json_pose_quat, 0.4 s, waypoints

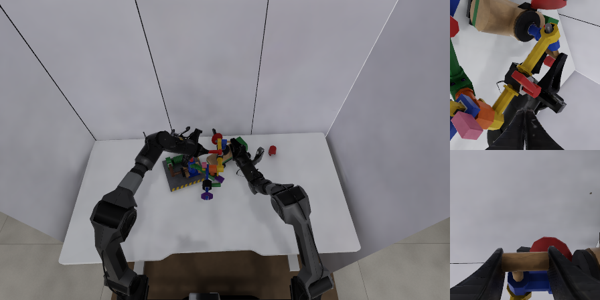R 544 -47 158, 89 46 6, 3 7 -100, 34. L 435 64 262, 32 -61 -73, 68 -38 62, 0. Camera -105 -28 1071, 56 1 -83, 2 -100 -1
{"right": {"position": [0.544, -0.047, 0.158], "rotation": [0.632, -0.577, 0.369, -0.363], "gripper": 0.034}, "left": {"position": [0.435, 0.064, 0.262], "rotation": [0.370, 0.832, 0.414, 0.011], "gripper": 0.000}}

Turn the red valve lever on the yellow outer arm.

{"right": {"gripper": 0.032}, "left": {"position": [0.441, 0.047, 0.251], "rotation": [0.374, 0.830, 0.413, 0.012]}}
